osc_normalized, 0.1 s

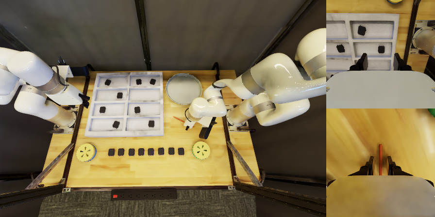R -39 -238 21, 0 -1 -100, -88 48 0, 26. L -15 309 276, -1 0 -100, 0 100 0, 54. Camera -284 -73 886, 37 0 -93, -1 -100 0

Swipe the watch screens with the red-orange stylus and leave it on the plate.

[0.000, 0.000, -0.005, 0.000, 0.000, 0.000, 0.41, 0.000, 0.000, 0.000, 0.000, 0.000, 0.000, -0.22]
